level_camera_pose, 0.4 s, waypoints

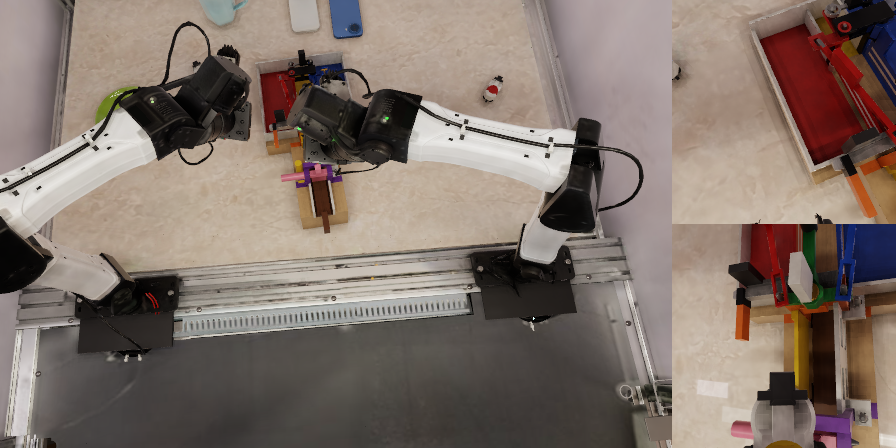R -33 716 356, -36 84 40, 93 34 13, 26. L -186 730 423, 10 81 58, 98 0 -17, 28. Camera 912, 0 96 28, 100 0 0
R492679339464584540593534513026 L453682356510581558598500483028

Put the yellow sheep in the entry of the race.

R495681320474588540596522514014
